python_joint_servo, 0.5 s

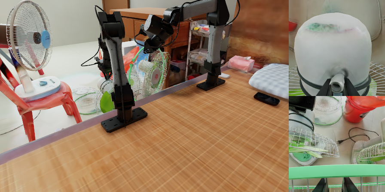R joints 76 96 86 -56 45 43, 208 35 218, 75 10 -66, 30 -93 20, 17. L joints -18 120 87 -46 -6 -28, 420 184 25, 21 5 -98, 18 -98 -1, 13. Camera -543 587 472, 71 -51 -50, -58 -81 0
right.servo_j([1.320, 1.676, 1.493, -0.981, 0.778, 0.757])
right.gripper.move(0.017)
left.servo_j([-0.313, 2.101, 1.514, -0.799, -0.112, -0.482])
left.gripper.move(0.013)

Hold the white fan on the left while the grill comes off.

right.servo_j([1.358, 1.756, 1.394, -0.697, 0.892, 0.815])
right.gripper.move(0.000)
left.gripper.move(0.000)
